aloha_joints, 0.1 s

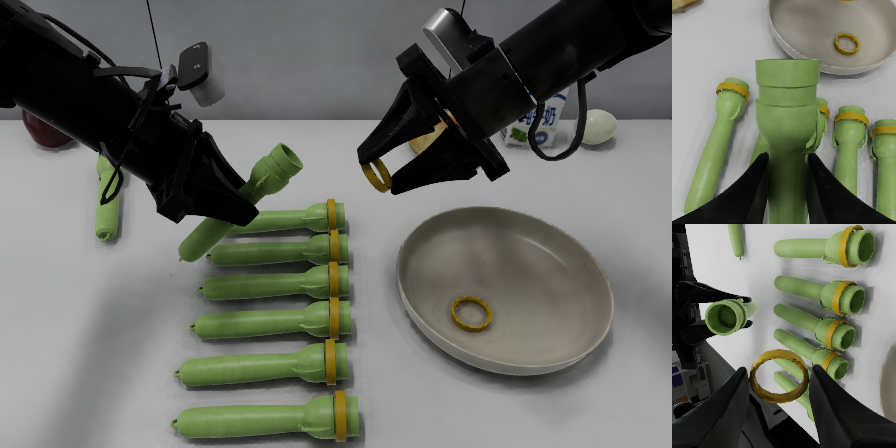R joints 14 120 -87 54 67 -17, 383 -59 151, -7 76 -65, 5 -64 -76, 38. L joints -14 116 -74 -57 50 100, 384 73 105, 8 -69 -72, -97 -22 11, 21. Camera 10 -10 429, 73 -1 -68, 0 -100 1
[-0.238, 2.019, -1.296, -1.001, 0.878, 1.737, 0.21, 0.242, 2.096, -1.523, 0.944, 1.174, -0.299, 0.38]

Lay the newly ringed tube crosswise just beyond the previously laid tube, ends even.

[-0.226, 2.093, -1.427, -1.025, 1.020, 1.886, 0.04, 0.249, 2.121, -1.539, 1.094, 1.180, -0.340, 0.24]
